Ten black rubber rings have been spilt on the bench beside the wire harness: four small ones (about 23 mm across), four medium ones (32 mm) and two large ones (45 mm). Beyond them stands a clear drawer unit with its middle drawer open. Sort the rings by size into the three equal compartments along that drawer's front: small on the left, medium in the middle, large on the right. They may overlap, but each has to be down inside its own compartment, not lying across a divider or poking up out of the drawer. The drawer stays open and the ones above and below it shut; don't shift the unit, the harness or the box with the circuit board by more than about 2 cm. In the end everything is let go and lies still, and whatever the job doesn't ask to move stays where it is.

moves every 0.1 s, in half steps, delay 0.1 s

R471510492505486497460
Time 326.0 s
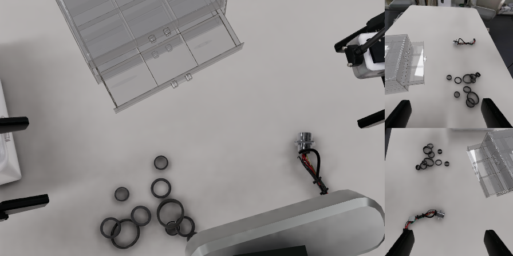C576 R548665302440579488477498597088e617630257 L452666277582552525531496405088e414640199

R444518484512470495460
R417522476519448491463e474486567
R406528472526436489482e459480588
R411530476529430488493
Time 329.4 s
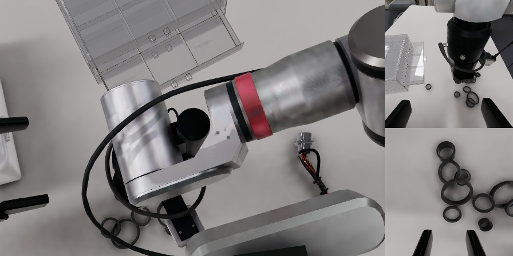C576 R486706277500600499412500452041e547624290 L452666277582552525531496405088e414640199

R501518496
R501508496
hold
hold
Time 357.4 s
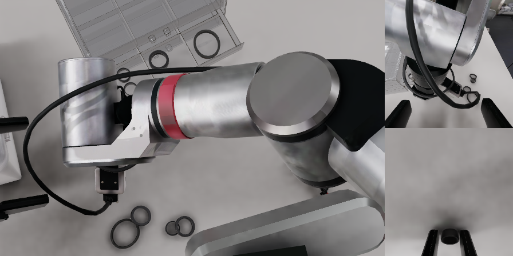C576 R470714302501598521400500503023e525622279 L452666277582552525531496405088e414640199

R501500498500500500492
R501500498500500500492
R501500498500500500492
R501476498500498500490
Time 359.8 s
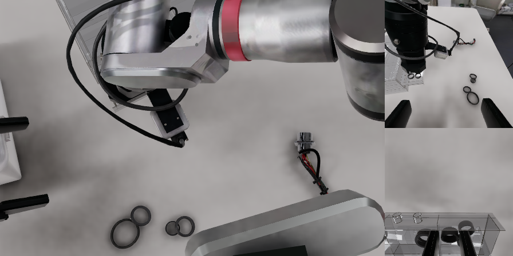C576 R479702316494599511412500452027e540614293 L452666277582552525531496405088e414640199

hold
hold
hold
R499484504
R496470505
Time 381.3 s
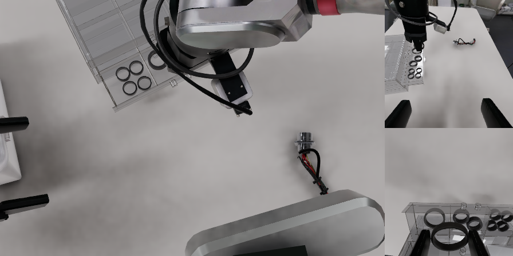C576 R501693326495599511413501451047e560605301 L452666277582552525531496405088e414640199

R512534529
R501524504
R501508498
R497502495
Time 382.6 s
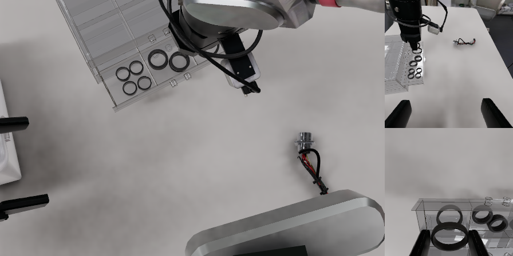C576 R503698332494599510412500452047e560608300 L452666277582552525531496405088e414640199

R501522502
R501514502
R501506504502500501514
R503502505502500499506
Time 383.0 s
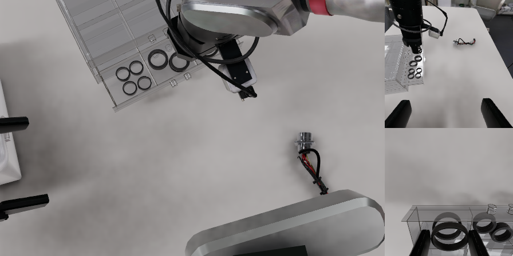C576 R503702332494599510412499452048e558610299 L452666277582552525531496405088e414640199

R503500505
hold
R501498504
R503498505
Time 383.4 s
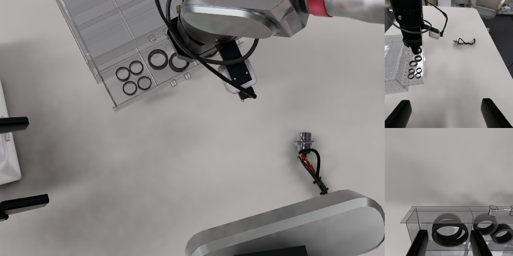C576 R503702332494599511412500452052e558610299 L452666277582552525531496405088e414640199

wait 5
R504486495
R505472491
R497444480
R494422471
R479412452507498506507
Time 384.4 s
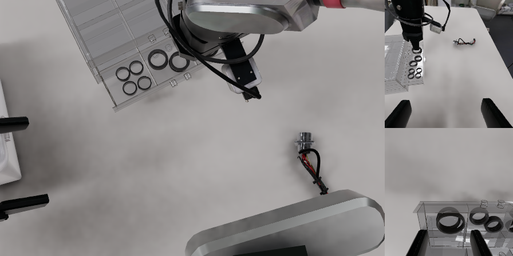C576 R504694330495599511412501453052e562605301 L452666277582552525531496405088e414640199

R470414433512498510507
R470426433512496508500
R475438443511498505500
R481456457507498504500e499484502
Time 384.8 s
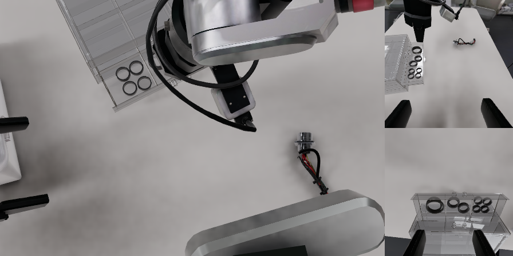C576 R499677317490598519412500453059e566595302 L452666277582552525531496405088e414640199

R484470470
R492486483
R496496493
R499500496
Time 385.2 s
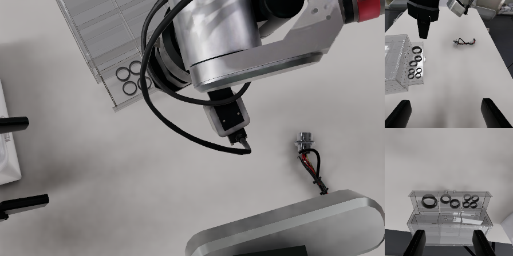C576 R496672313489597521412500452059e565593303 L452666277582552525531496405088e414640199

R499500496
R499500496
R499500496
hold
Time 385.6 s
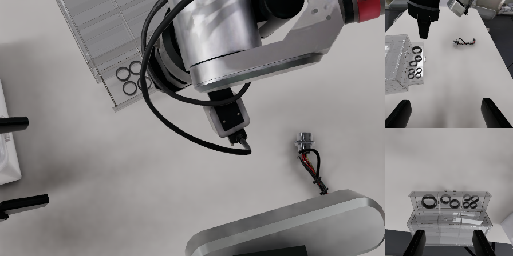C576 R496672312489597521412500452059e565593303 L452666277582552525531496405088e414640199

hold
hold
hold
hold
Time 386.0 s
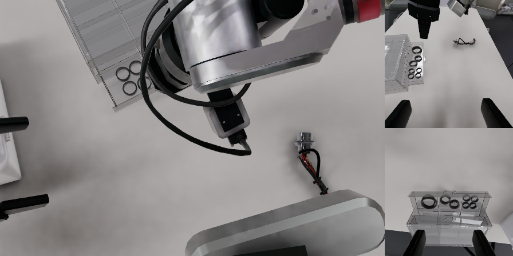C576 R496672312489597521412500452059e565593303 L452666277582552525531496405088e414640199

hold
hold
hold
hold
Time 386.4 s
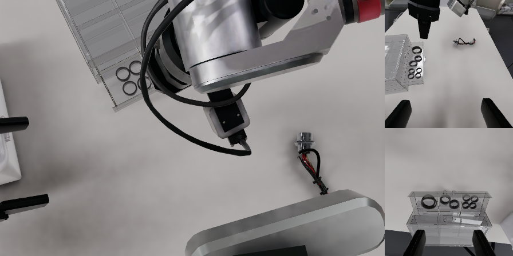C576 R496672312489597521412500452059e565593303 L452666277582552525531496405088e414640199

done
